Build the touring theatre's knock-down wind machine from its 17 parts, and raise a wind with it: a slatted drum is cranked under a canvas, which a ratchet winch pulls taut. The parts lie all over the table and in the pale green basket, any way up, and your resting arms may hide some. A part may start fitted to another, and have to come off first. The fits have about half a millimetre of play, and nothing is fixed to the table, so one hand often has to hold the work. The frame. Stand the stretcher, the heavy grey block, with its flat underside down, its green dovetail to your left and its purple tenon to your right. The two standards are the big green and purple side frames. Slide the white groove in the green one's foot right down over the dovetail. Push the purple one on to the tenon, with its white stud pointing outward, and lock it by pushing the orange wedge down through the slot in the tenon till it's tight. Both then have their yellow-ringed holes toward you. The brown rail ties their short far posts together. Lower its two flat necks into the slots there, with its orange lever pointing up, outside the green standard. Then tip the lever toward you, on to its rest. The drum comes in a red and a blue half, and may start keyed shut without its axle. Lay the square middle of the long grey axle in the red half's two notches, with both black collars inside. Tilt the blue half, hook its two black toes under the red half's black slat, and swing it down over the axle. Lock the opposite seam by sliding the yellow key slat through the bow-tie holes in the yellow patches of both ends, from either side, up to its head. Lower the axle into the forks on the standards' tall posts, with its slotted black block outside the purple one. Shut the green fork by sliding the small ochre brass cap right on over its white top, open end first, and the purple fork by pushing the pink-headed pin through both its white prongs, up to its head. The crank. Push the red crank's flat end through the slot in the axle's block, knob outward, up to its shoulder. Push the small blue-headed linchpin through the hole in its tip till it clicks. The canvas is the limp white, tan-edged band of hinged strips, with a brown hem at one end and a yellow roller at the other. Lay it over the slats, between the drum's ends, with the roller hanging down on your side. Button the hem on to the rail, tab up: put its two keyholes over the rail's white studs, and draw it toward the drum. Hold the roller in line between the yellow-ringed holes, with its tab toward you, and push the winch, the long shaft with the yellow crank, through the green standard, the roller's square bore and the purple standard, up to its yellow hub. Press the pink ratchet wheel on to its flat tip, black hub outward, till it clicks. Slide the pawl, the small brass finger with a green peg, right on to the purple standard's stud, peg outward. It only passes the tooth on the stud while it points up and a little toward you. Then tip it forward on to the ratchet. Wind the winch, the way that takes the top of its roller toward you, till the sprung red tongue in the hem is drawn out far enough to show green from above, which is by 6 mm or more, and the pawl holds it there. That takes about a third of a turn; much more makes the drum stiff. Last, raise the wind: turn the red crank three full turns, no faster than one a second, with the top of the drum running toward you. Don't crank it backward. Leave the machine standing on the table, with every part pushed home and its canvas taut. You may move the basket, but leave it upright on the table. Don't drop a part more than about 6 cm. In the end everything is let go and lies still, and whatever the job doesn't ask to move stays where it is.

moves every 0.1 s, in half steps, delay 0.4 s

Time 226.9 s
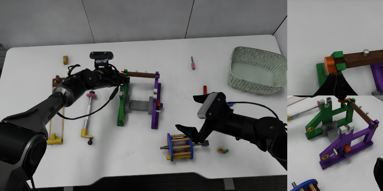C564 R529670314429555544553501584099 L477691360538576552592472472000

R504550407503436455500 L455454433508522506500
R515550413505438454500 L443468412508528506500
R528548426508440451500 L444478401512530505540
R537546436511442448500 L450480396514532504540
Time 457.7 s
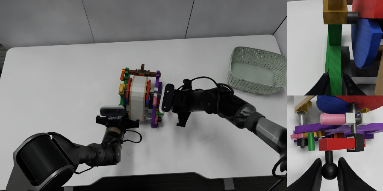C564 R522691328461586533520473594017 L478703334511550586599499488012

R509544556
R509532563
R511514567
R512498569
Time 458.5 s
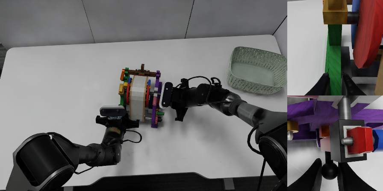C564 R523705341460587530519476595017 L478703334511550586599499488012

R506422534507504499490
R503416519506502500490
R500414497
R499412480
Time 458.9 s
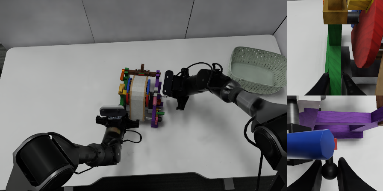C564 R524702348461588528517478596017 L478703334511550586599499488012

R497424463
R494438450
R493458437
R493474430
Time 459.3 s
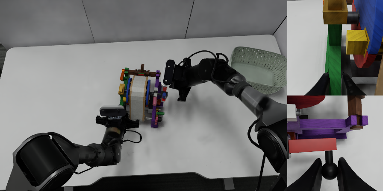C564 R525692351462587530519476595017 L478703334511550586599499488012

R491494428
R491510428
R492528436
R492542441
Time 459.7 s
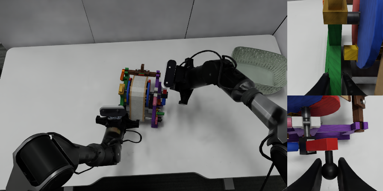C564 R524683343461587531519475595017 L478703334511550586599499488012

R494556453
R494566463
R496552474
R499552490
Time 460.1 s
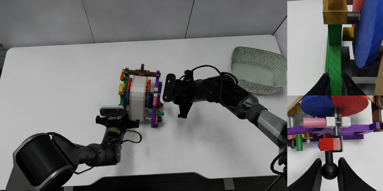C564 R523684333461586532520474594017 L478703334511550586599499488012

R502556496
R503558500
R503542503
R504534507
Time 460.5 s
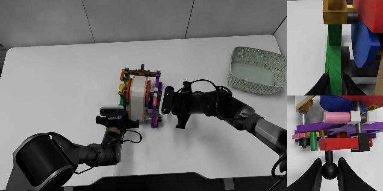C564 R522691328461586533520473594017 L478703334511550586599499488012

R505530509
R505528512
R503526510
R503524510
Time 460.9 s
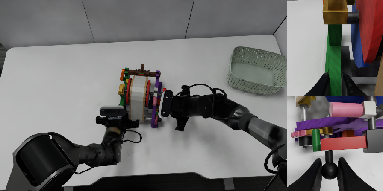C564 R522697329461586532519474595017 L478703334511550586599499488012

R503520513
R503520516
R503516513
R502512509
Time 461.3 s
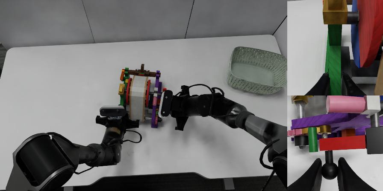C564 R522700330461586531519474595017 L478703334511550586599499488012

R502508506
R502508506
R502508506
R502508506
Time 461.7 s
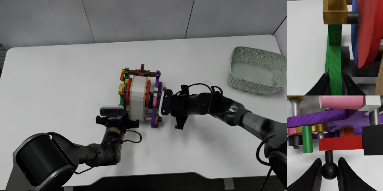C564 R522702331461587531519475595017 L478703334511550586599499488012

R503506503
R501504502
hold
hold
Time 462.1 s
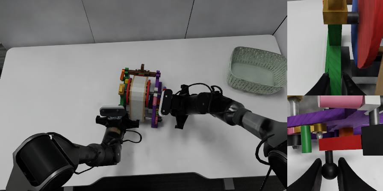C564 R522702332461587531519475595017 L478703334511550586599499488012

hold
hold
hold
R501506504
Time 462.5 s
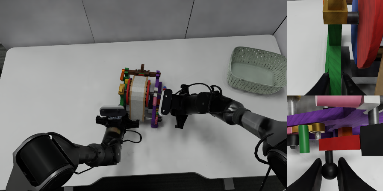C564 R522703332461587531519474595017 L478703334511550586599499488012

R501512507
R503518521
R505522530
R507516544
R507508554
R508494559
R508480559
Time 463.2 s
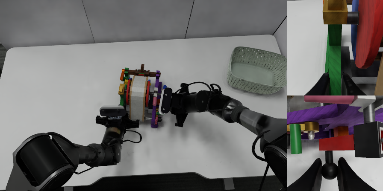C564 R523704335461586532519474595017 L478703334511550586599499488012

R509464553
R509450550
R507432542506504500490
R507416536508504501490
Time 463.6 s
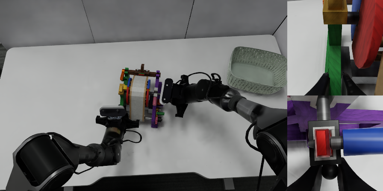C564 R523705344460587530518475595017 L478703334511550586599499488012

R504408517508504501490
R500400500508504503490
R496404477507502505490
R493410458505500503490
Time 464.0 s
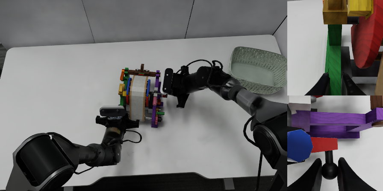C564 R524701349461588527516477596017 L478703334511550586599499488012

R492428441
R488446428
R488470421
R486488417
